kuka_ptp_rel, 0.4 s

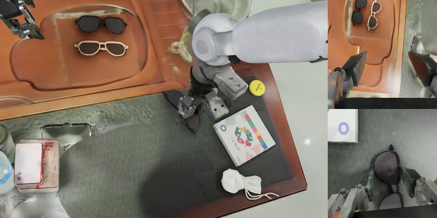R joints 28 85 -123 68 -37 46 -10, 421 -130 16, -21 -13 -97, -54 84 0, 42. L joints -27 -33 67 -87 -35 32 58, 521 235 269, 11 -36 -93, -97 -25 -1, 64. Camera 154 207 857, 31 -29 -91, -10 -96 27

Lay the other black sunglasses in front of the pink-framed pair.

R: PTP_REL {A1 1.44, A2 -0.29, A3 0.04, A4 1.48, A5 0.59, A6 0.17, A7 -0.40}
R: GRIP(0.0)
L: GRIP(64.4)
